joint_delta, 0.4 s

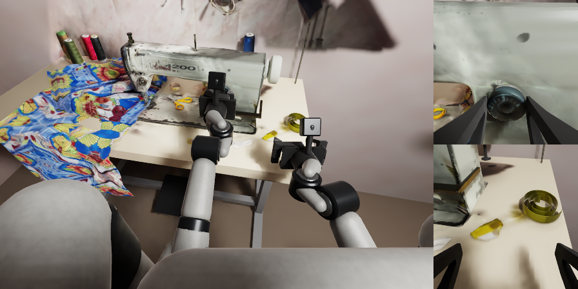R joints 30 24 -9 -149 13 36 19, 493 -157 62, 96 0 -27, 0 -100 0, 89. L joints 14 -7 -18 -120 -14 21 -2, 632 38 137, 98 -19 1, -19 -98 0, 37. Torso joints 526. Base. Camera 62 57 494, 70 0 -72, 0 -100 0

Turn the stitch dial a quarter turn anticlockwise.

R500500500500500500500499 L500500500500500504498519 B500500500
